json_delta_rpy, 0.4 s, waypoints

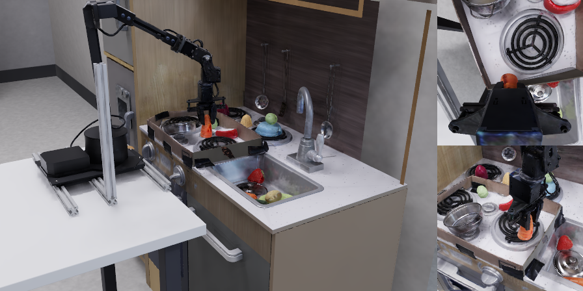R 243 -69 114, 1 0 -100, 96 -27 1, 18. Camera -386 -1137 558, 49 78 -39, 85 -53 0

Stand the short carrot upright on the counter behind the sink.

{"arm": {"position": {"x": 151.5, "y": -60.1, "z": 2.9}, "rotation": {"roll": -0.6, "pitch": 0.4, "yaw": -16.5}, "grip": 0.00}}
